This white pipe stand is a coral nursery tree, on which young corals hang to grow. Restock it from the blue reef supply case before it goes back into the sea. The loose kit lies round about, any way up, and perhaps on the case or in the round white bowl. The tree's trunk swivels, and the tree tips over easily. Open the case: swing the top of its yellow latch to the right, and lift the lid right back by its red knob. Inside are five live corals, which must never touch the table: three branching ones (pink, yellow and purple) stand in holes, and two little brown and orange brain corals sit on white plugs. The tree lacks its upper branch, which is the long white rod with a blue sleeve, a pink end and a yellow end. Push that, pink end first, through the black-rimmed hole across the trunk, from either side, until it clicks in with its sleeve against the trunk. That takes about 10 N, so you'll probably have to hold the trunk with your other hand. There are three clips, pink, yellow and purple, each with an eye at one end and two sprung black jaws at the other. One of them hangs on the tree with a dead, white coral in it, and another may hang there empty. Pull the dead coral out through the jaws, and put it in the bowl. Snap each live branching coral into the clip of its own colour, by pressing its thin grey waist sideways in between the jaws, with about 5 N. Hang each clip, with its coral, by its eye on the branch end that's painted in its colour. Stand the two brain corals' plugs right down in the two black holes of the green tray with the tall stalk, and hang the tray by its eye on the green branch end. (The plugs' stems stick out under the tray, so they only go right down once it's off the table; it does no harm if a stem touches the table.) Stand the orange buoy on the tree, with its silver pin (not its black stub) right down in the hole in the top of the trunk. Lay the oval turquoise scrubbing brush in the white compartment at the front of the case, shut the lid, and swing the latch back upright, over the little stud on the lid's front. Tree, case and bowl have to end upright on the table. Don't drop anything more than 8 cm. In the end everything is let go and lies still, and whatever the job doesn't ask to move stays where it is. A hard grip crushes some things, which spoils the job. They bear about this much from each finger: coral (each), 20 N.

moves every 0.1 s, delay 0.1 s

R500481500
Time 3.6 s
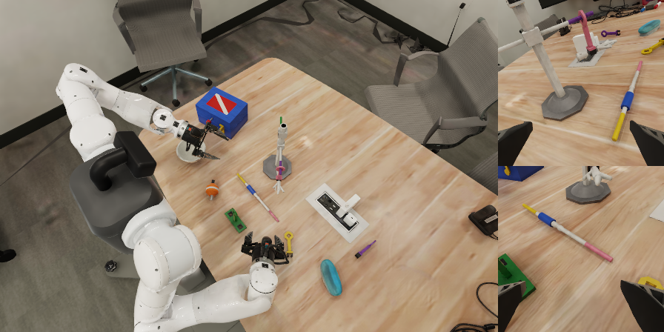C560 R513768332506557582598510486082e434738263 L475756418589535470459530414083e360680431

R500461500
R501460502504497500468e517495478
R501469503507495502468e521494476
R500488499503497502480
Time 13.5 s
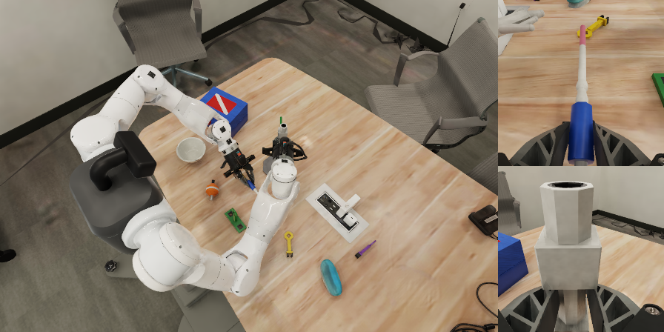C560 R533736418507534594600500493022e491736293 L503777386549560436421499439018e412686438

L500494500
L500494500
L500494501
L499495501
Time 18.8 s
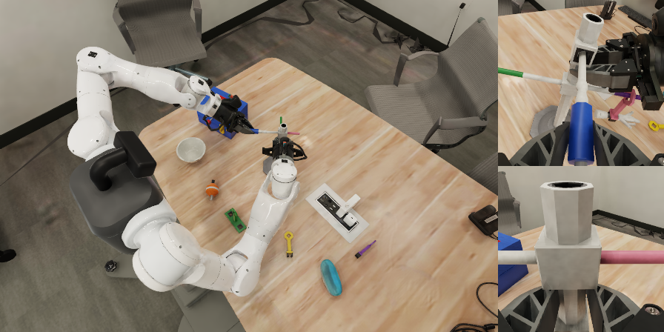C560 R533736418507534594600500493022e491736293 L506728418580557479494473404018e379670438

L510499500
L511499500
L512498500
L509498499
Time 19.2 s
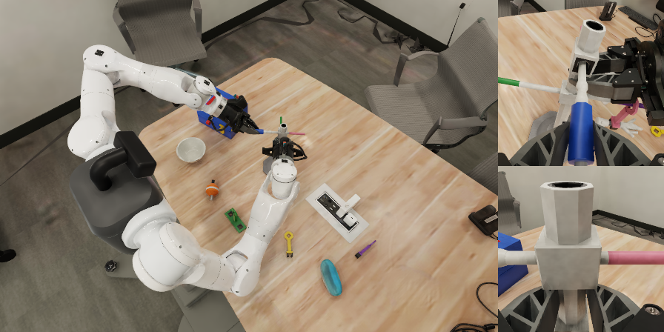C560 R533736418507534594600500493022e491736293 L511728417580557479494473404018e384669439

L508499499
L507499500
L507498500
L507498500
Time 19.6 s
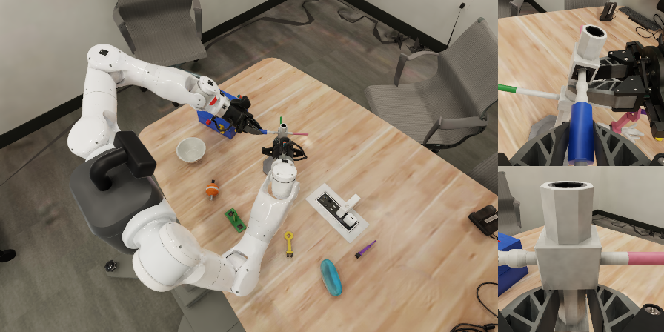C560 R533736418507534594600500493022e491736293 L514728417580557479494473404018e387668440

L506499499
L503499500
hold
hold
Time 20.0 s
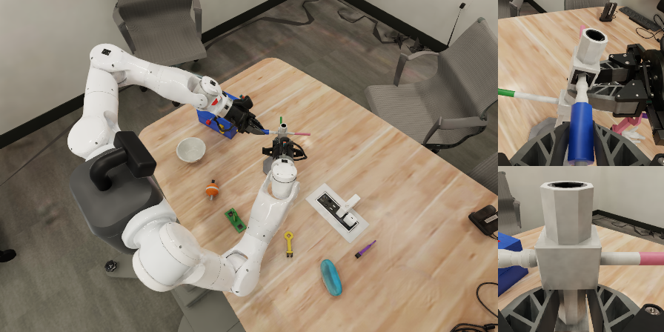C560 R533736418507534594600500493022e491736293 L515727417580556480494474404018e389668440

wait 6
L503499499
L506498499
L511498498
L514498499
L515498499
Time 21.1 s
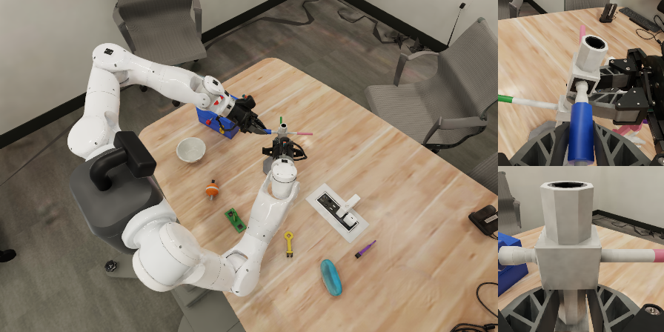C560 R533736418507534594600500493022e491736293 L519727417580557479494473404018e392668440

L514497500
L509497500
L509496500
L509496500
